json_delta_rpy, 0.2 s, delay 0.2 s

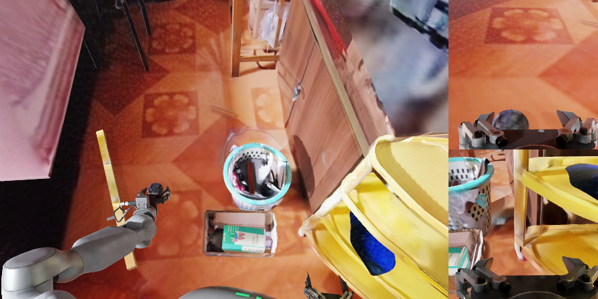R 307 -210 242, 82 13 -56, 15 -99 -1, 97. L 510 460 93, 74 22 -64, 31 -95 3, 88. Camera 108 66 1246, 49 12 -86, 24 -97 0

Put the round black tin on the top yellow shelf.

{"left": {"position": {"x": -9.9, "y": 8.3, "z": -7.8}, "rotation": {"roll": 0.4, "pitch": 0.0, "yaw": -0.6}, "grip": 1.00}}
